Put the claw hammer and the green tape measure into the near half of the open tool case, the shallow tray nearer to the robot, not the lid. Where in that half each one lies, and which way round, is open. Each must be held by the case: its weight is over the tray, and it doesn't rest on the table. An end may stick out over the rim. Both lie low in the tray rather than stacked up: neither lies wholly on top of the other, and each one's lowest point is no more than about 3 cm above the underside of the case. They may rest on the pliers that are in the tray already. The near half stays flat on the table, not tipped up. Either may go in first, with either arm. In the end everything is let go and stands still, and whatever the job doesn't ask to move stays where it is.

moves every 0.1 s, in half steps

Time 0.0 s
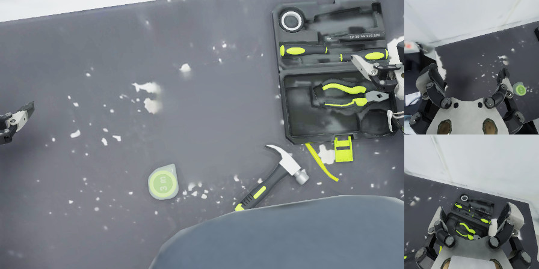C580 R578711331459529586590498544121e597702198 L413708301510559580599499489120e435698182

R480508488494492497466
R462516476489484494466
R427530456480468486478
R403542441472456478495
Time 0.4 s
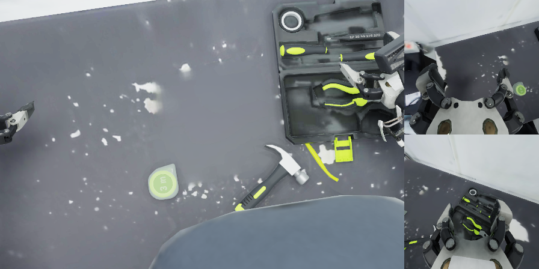C580 R568716324448542574581498558087e601701199 L413708301510559580599499489120e435698182

R390544434473452472500
R388540436475452471500
R384540435477450471500
R386538437479450470500
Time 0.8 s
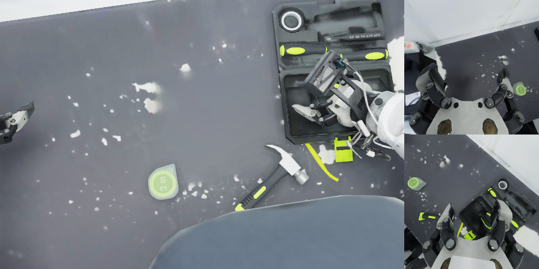C580 R545727309439567543556498583087e606700209 L413708301510559580599499489120e435698182

R386540436482450466500
R388540436486450465500
R386540437488450465500
R384540437490452466500e459494606
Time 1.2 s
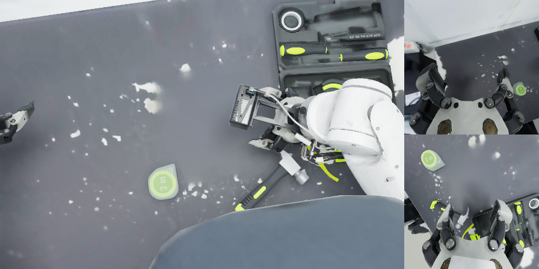C580 R522737295449585514523498597087e600700227 L413708301510559580599499489120e435698182

R384540437495452464500e447488608
R392544439498450459500
R386542437499450461500
R389540440504450460500e404434639
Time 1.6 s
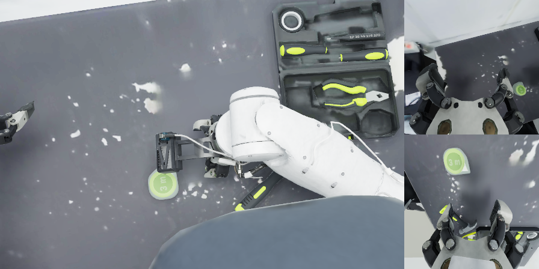C580 R502745282469595498492500600087e589697247 L413708301510559580599499489120e435698182

R398540446510452459500e378426617
R400540450513452462500
R422530463512464472500
R446520471510476480500e404460514
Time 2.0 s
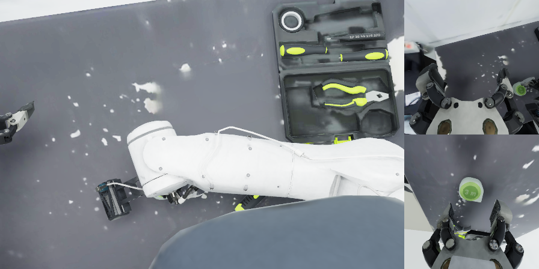C580 R482753271495600498461500592087e562685262 L413708301510559580599499489120e435698182

R477510492506488489500e453474509
R491502502
R501500504
hold
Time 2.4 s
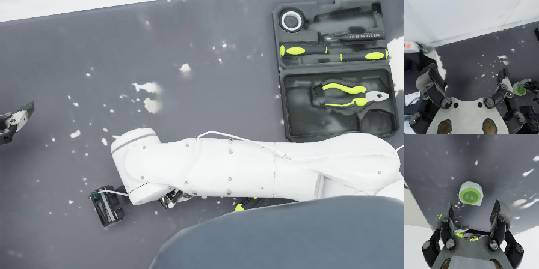C580 R480755270500600500457500590087e556682263 L413708301510559580599499489120e435698182

hold
R500508498
R503520494
R505536493498502500500
R507548493498504500500e496488509
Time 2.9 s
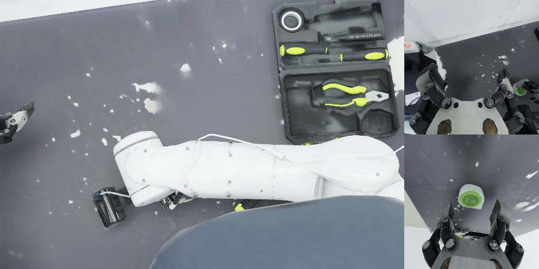C580 R480759269499600500458500591087e556682263 L413708301510559580599499489120e435698182

R507542497e493480515
R506528509
R501518504
R500512498
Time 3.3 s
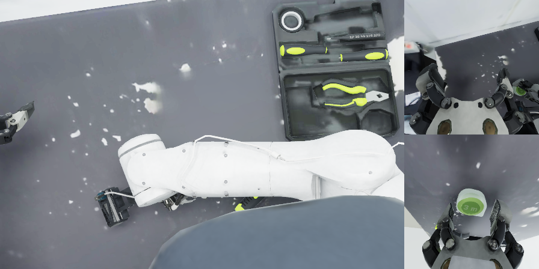C580 R480764269500600500458500591087e555681264 L413708301510559580599499489120e435698182

R501506496500500500460e494484511
R501502496500500500460e493478517
R501496506502498498460
R498498502500500500460
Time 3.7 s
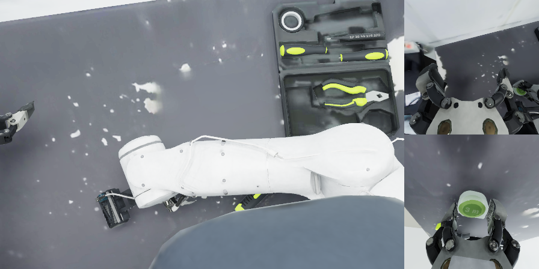C580 R481765269500600500458500591070e555678266 L413708301510559580599499489120e435698182

R498498500500500500460
R500500498500500500460
hold
hold
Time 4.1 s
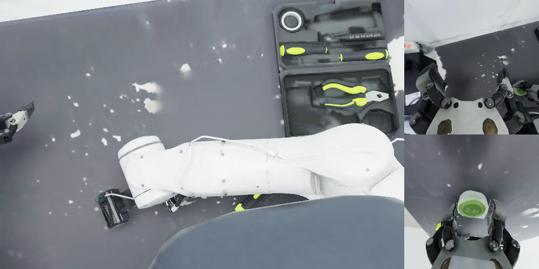C580 R480765269500600500458500591070e555678266 L413708301510559580599499489120e435698182

hold
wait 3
R500492500
R500486500
R507454507
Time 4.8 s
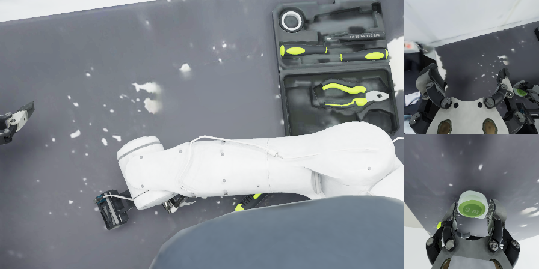C580 R481762268500600500458500591070e556676267 L413708301510559580599499489120e435698182

R514424513e521454539
R550436538502506502490e556446549
R593462567504506501490
R620490578503510496490
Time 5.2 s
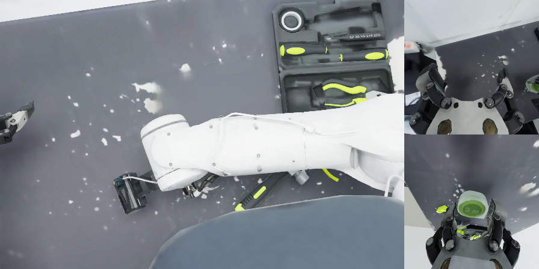C580 R490752274499600500460500592070e566669274 L413708301510559580599499489120e435698182

R615498571500512498490
R613502568500512500490e599466513
R615502571500512500490e595462506
R618502573500512498490
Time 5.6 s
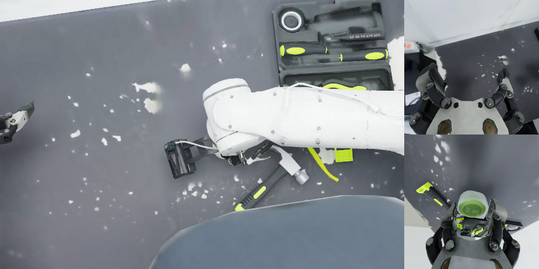C580 R516753290500600500468500595070e588663277 L413708301510559580599499489120e435698182

R617504571500514498490
R617504571502512500490
R619502571502512500490
R617502569500512498490
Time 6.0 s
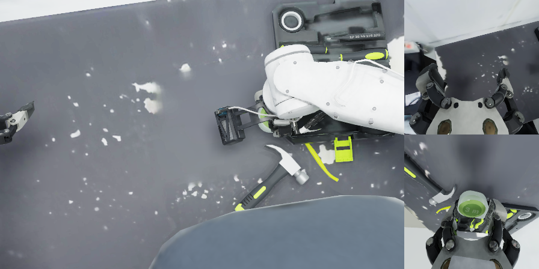C580 R539753304499600500476500597069e604659273 L413708301510559580599499489120e435698182

R611504568500510498490
R586504553502508498490
R562502536502506498490e525502484
R529500518e512506490
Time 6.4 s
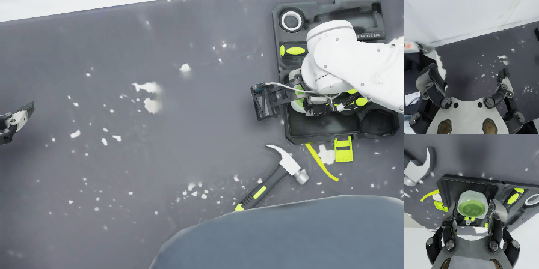C580 R553753313500600501479499598069e611657271 L413708301510559580599499489120e435698182

R511502506
hold
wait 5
R500510500
R496522501
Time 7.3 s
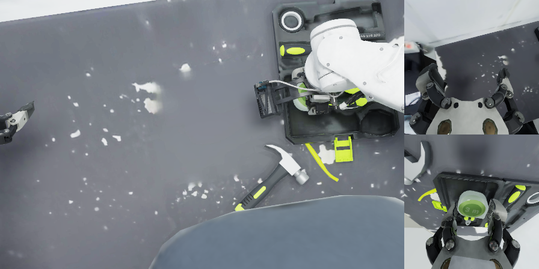C580 R555755314500600501480499598069e611658270 L413708301510559580599499489120e435698182

R494536499
R496544497
R501538496
R499528496
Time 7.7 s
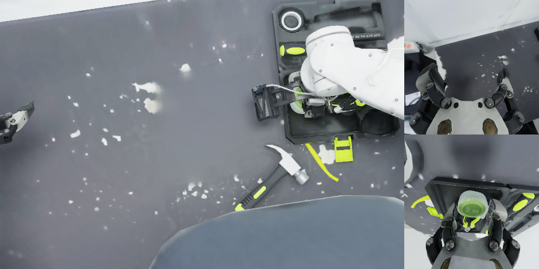C580 R555762314500600501480499598069e608661270 L413708301510559580599499489120e435698182

R496518497
R496512497
R498504500498500500514
R498500500498500500509
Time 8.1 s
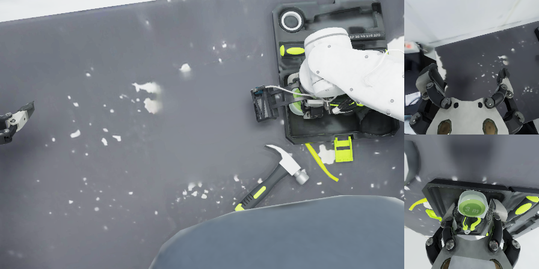C580 R554764314500600500480500598074e607662270 L413708301510559580599499489120e435698182

R498500500500500500507
hold
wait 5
R498492500
R498486500
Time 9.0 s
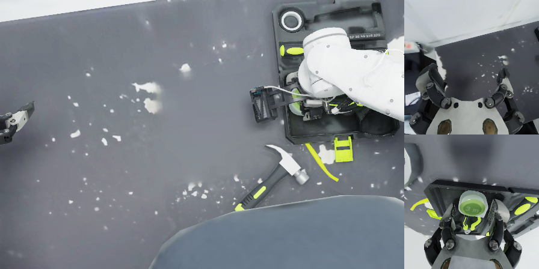C580 R554764313500600500480500598078e607662271 L413708301510559580599499489120e435698182

R498462491500498500500
R497438483500494500500
R476448443502478500480
R463472405502462500480
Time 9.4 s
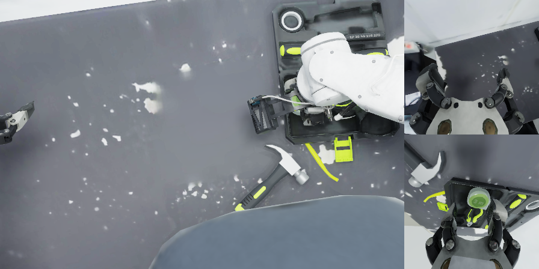C580 R550754305500600501469499595065e612658270 L413708301510559580599499489120e435698182

R454494377498452502488
R458500378498448500500
R460504378498452500500
R459502384498458500500
